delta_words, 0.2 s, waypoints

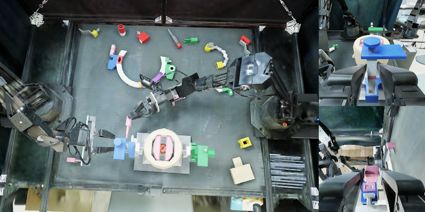R -111 894 208, -89 2 -45, 3 100 -1, 22. L -129 781 94, 96 27 -7, -7 0 -100, 16. Camera 1008, 0 96 27, 100 0 0

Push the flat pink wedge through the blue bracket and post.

R up 5 near 3 tipleft 1 close 22 L down 6 tipaway 0 close 16
